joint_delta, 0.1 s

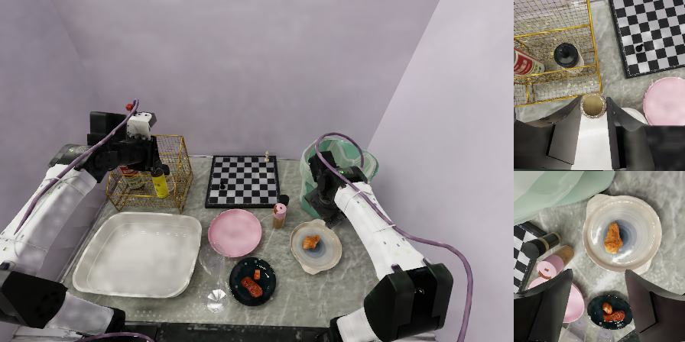R joints 12 86 83 -69 23 67, 316 -273 198, 37 -32 -87, -82 -56 -15, 67. L joints -7 86 95 -45 2 3, 409 257 311, 80 -13 -58, -17 -98 -2, 28. Camera -99 -64 803, 70 0 -71, 3 -100 2

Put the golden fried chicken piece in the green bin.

R498533473478508574499 L547489515532502493472
